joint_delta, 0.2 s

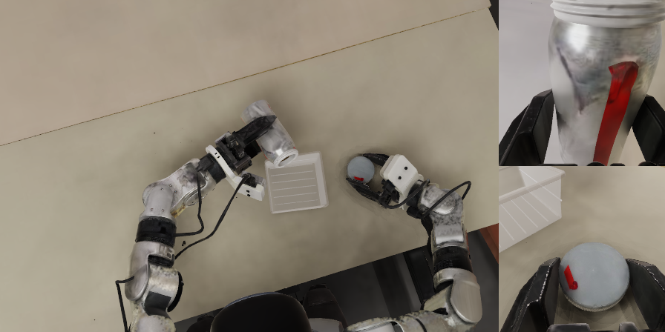R joints -11 -53 9 33 41 -14 54, 295 -250 16, 67 61 -41, 67 -74 -1, 50. L joints -66 11 -31 61 55 -49 10, 379 -103 124, 39 -92 -1, -11 -4 -99, 50. Camera 55 17 1228, 24 -6 -97, -25 -97 0

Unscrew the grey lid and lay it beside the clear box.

R505499504503496501503458 L496497498505503497505458
